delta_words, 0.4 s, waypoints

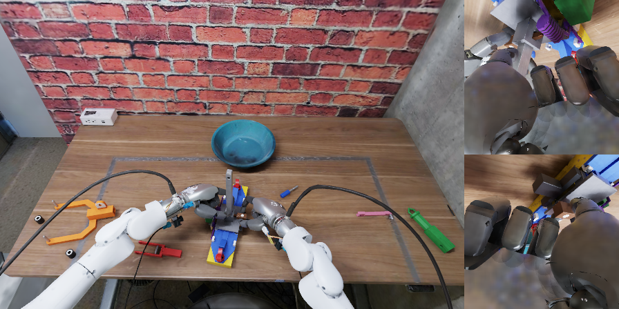R 32 828 459, -64 75 18, -26 1 -97, 24, tips -19 -139 246, -16 -171 246, -3 -137 150, 18 -140 143, 34 -151 127. L -6 796 464, 70 70 -13, 19 -1 98, 14, tips -42 154 234, -42 175 234, -19 146 142, 0 150 131, 19 159 122. Camera 890, 0 75 66, 100 0 0

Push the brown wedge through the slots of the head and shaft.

R tipaway 0 open 4m500500500 L away 1 tipaway 0 open 13
